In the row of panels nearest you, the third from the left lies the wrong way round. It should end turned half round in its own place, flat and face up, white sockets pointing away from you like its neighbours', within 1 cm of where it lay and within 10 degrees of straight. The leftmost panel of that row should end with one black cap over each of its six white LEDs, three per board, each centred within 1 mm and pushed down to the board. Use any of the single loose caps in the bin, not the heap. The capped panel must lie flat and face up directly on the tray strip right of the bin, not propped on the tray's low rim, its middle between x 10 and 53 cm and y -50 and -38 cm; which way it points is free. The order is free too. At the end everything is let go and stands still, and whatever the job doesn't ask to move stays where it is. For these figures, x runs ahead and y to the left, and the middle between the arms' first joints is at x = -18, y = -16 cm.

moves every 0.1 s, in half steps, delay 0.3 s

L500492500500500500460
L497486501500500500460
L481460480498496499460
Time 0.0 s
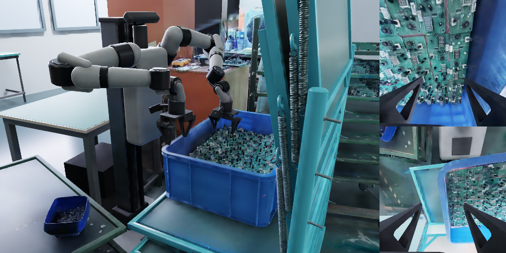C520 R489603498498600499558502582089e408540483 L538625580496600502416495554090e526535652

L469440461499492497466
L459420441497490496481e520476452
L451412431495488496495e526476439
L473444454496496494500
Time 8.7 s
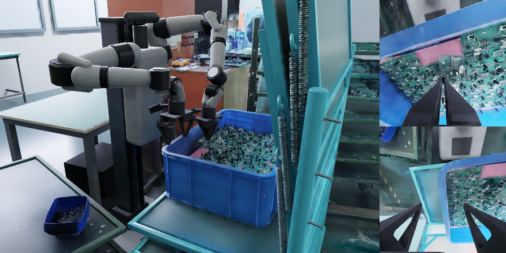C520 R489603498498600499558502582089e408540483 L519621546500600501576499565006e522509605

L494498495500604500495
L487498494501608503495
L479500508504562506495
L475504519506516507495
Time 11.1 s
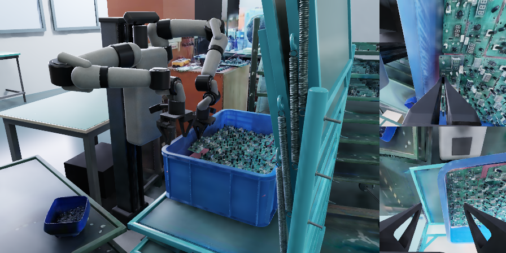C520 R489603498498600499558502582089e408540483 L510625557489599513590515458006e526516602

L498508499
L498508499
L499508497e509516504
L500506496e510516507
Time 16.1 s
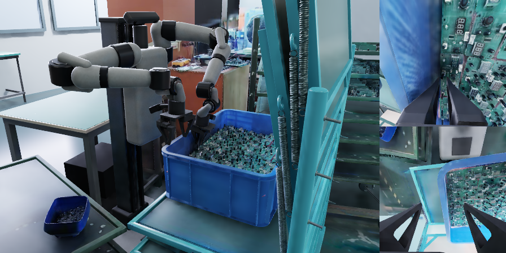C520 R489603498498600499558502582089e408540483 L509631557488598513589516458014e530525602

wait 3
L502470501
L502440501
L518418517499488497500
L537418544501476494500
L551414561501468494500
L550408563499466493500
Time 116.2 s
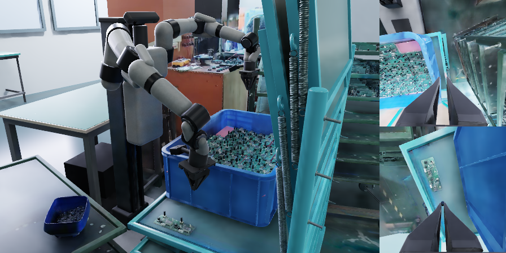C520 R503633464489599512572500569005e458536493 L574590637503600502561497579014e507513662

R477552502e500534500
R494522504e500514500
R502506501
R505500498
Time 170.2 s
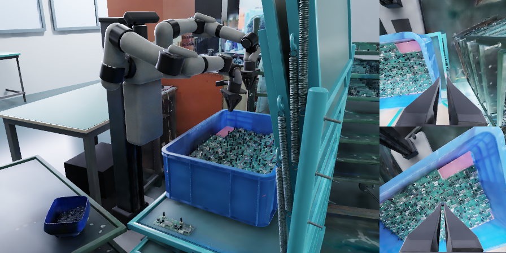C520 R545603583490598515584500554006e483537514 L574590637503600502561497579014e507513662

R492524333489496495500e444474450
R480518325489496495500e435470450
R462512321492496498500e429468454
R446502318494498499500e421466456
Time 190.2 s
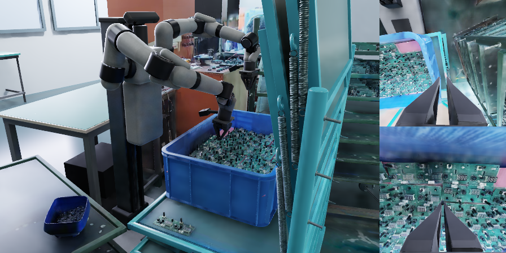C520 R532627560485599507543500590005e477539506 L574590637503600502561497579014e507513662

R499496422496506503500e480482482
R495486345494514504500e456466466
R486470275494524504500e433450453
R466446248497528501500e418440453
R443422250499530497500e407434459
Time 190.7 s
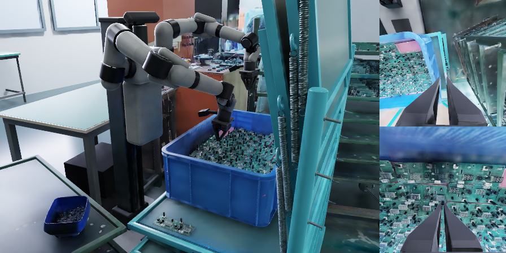C520 R530627551483598506544502590005e474537504 L574590637503600502561497579014e507513662

R423404272501530494500e404436468
R415402310502528492500e410444480
R422416360503522493500e428458488
R449444421503512493500e456474495
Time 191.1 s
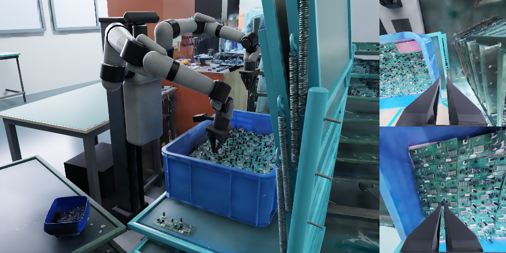C520 R521615504482598508559504581005e458527496 L574590637503600502561497579014e507513662

R483474474503504495500e483488499
R501492498
R505498503
R505498503
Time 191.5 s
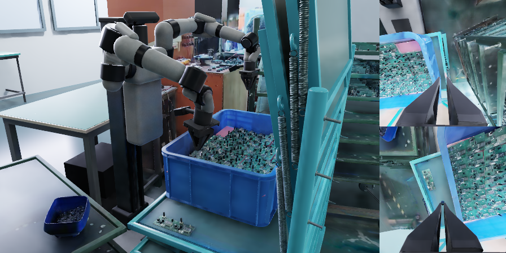C520 R507602478487599511570501572005e445519493 L574590637503600502561497579014e507513662

R503500504
R503498504
hold
R505502498e503502499
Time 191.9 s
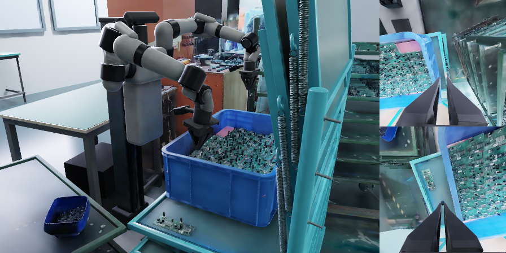C520 R507601478487599512569500572005e445519493 L574590637503600502561497579014e507513662

R509512491499500497500e508508497
R516522481497502496500e515516496
R516540470497502496500e521528492
R520554467497502496500e527538490
R519564465497502496500e528546491
R516574466497502496500e530552492
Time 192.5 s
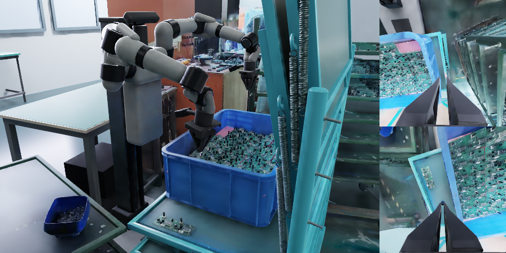C520 R509603476490599510569500572005e447521493 L574590637503600502561497579014e507513662

R510582465e531556495
R502590468501504498500e533562496
R494598475e529562498
R485600480502504501500e526564501
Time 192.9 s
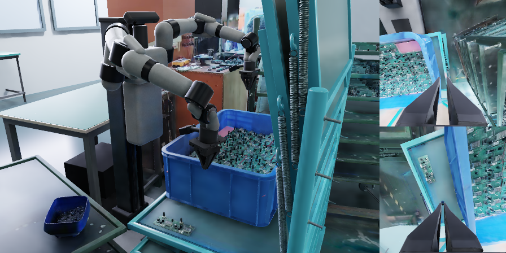C520 R513615467493599507570500571005e453529491 L574590637503600502561497579014e507513662

R479598488503506504500e525564503
R472594494505506504500e522562506
R470588499506506505500e519558507
R467580504506506505500e514552507
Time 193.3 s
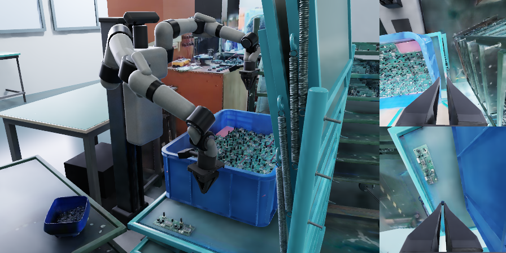C520 R511634461493599508572499570005e459541491 L574590637503600502561497579014e507513662

R468568512506504505500e510542507
R473552511505502504500e508532506
R486530507e505518504
R495514502e504508502
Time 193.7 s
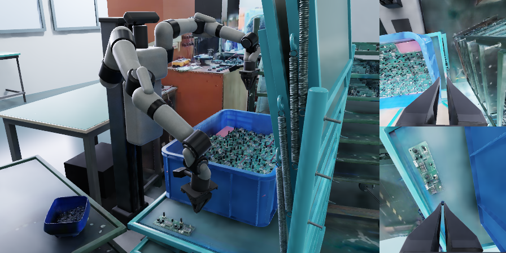C520 R505650460490599511574500567005e462551492 L574590637503600502561497579014e507513662

R496508498
R496506498
R497504496
R501504498
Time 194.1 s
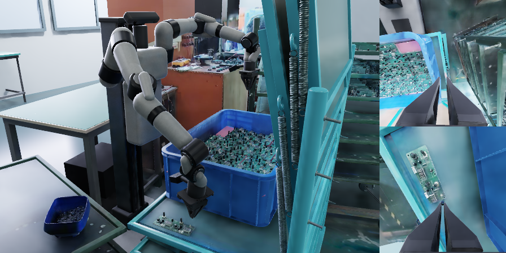C520 R503654462489598514574499567005e463554493 L574590637503600502561497579014e507513662

hold
hold
hold
hold
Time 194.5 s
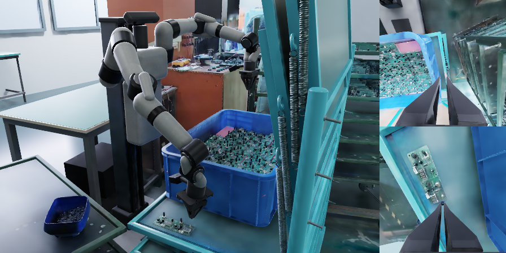C520 R503655462488598513574500567005e463554493 L574590637503600502561497579014e507513662

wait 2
R500504500
R500506500
R498510499
R500510500
R501510503
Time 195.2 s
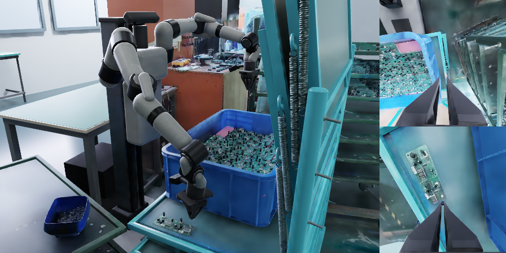C520 R503655462489598513575499567005e463555493 L574590637503600502561497579014e507513662

R500510504
R500506504
R499506502
R503506499
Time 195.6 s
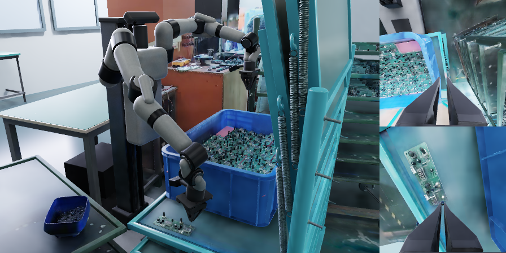C520 R502657462489599513575500566005e463556493 L574590637503600502561497579014e507513662

R500510500
R500506504
R500502504
hold
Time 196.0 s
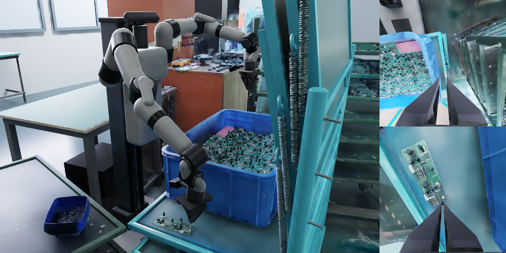C520 R503659461489599513575500566005e464557493 L574590637503600502561497579014e507513662

hold
hold
hold
R497502501
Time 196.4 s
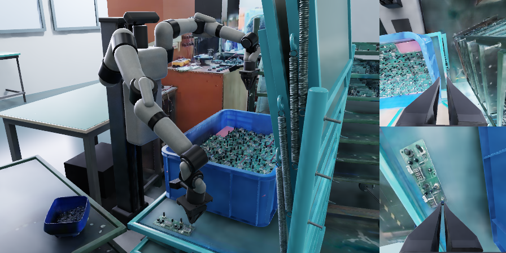C520 R503659462489599513575499566005e464558494 L574590637503600502561497579014e507513662

R497506501
R497510501
R498512504
R497510505
R498506504
R502504501
R502504501
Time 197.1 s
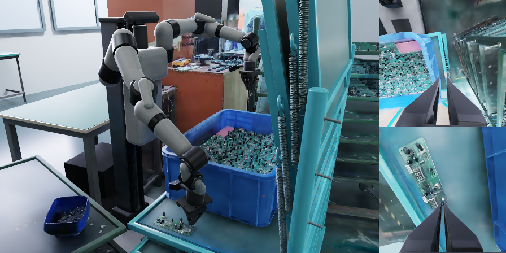C520 R502661462489599513575500566005e464559494 L574590637503600502561497579014e507513662

R500506504
R498508504
R499506502
R498506504
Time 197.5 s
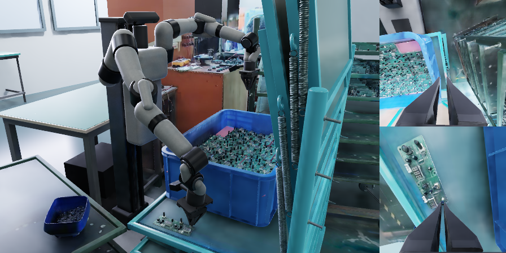C520 R503661461489599512575500566005e464560494 L574590637503600502561497579014e507513662

R498506504
R498508504
R496510503
R500500500
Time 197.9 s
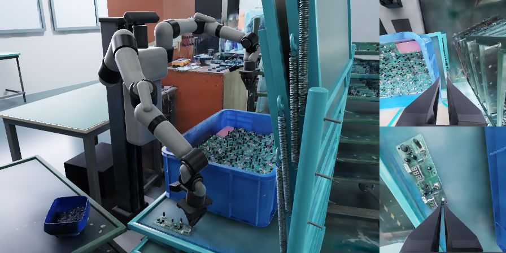C520 R503662461490599513575499566005e464561494 L574590637503600502561497579014e507513662

R500500500500500500500
hold
hold
R497498501
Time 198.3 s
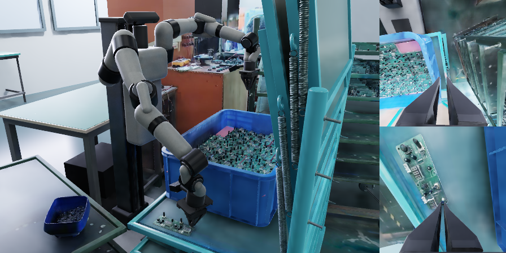C520 R503662461490599513575499566005e464561493 L574590637503600502561497579014e507513662

R497494501
R503490499
R504488495
R502492496
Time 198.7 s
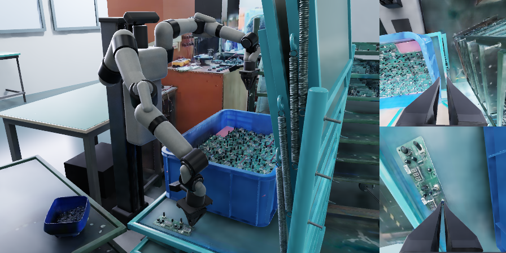C520 R502662462489598514574499567005e464561494 L574590637503600502561497579014e507513662

R500498496
R502498492
R503500493
R503502495
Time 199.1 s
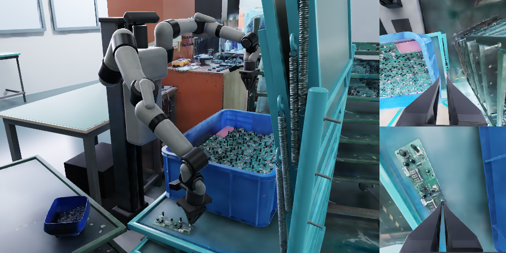C520 R502662463489598514574499567005e464559494 L574590637503600502561497579014e507513662

R498504499
R499506502
R501506503
R498506504
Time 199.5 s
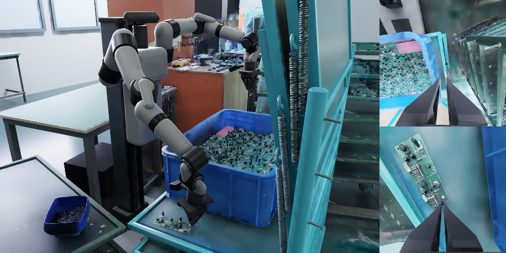C520 R503661462490599512575499566005e464559494 L574590637503600502561497579014e507513662

R498506504
R499506502
R500506504
R497506505
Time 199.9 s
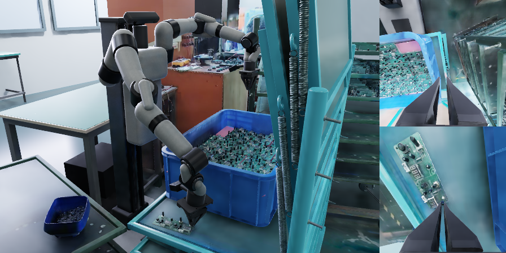C520 R503662462490599512575499566005e464560494 L574590637503600502561497579014e507513662

R500506504
R501508503
R500506504
R497504505
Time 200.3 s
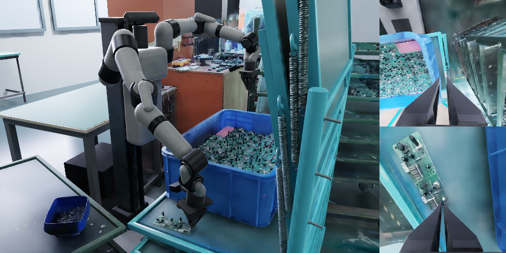C520 R503663461490599512575499566005e464561494 L574590637503600502561497579014e507513662

R500502504
hold
hold
hold
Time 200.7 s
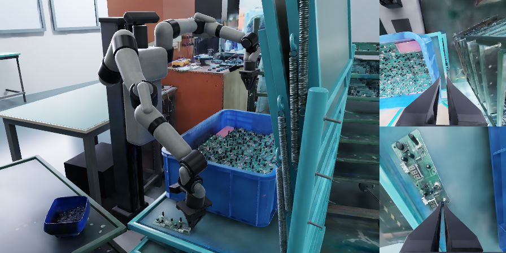C520 R502663461490599513575499566005e464562494 L574590637503600502561497579014e507513662

R500490500
R498480499
R499472502
R502466501
R502478492
